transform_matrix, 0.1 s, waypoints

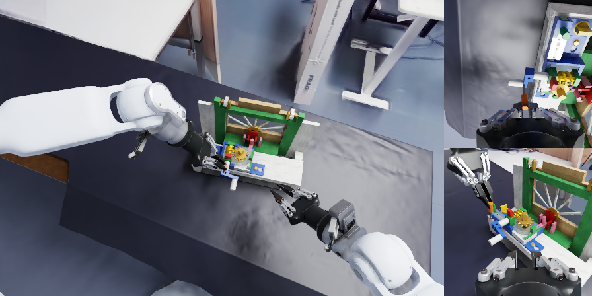R 460 -111 186, 48 66 -57, 81 -58 1, 24. L 473 37 201, 7 -57 -82, 98 20 -5, 10. Camera 198 -45 898, 42 14 -90, 31 -95 0
right matrix: 0.328 0.815 0.478 0.460 0.473 -0.580 0.664 -0.111 0.818 0.008 -0.575 0.186; gripper: 0.024
left matrix: -0.190 0.979 0.074 0.473 0.798 0.198 -0.569 0.037 -0.572 -0.049 -0.819 0.201; gripper: 0.010

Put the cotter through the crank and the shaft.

right matrix: 0.334 0.816 0.472 0.460 0.473 -0.578 0.665 -0.111 0.815 0.001 -0.579 0.186
left matrix: -0.080 0.996 0.047 0.482 0.880 0.093 -0.466 0.027 -0.468 0.004 -0.884 0.197; gripper: 0.000
